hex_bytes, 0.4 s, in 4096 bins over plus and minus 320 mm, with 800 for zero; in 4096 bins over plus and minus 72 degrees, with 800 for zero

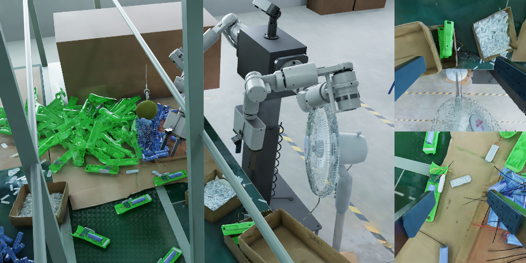R -144 1187 1575, -39 80 -45, -64 12 76, 71. L 173 924 1180, -3 100 -1, -37 -1 93, 94. Camera 1289, 0 56 83, 100 0 0

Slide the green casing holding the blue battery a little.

8248907E28167EF7903BB800800800800800800000
